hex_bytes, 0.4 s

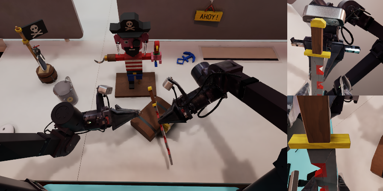R 53 514 245, -84 43 -32, 10 72 69, 22. L -29 486 252, 99 -13 11, -4 -80 -60, 36. Camera 690, -1 84 54, 100 1 0

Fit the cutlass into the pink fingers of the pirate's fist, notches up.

7E97838498AC89288AFFF80080080080080080095D
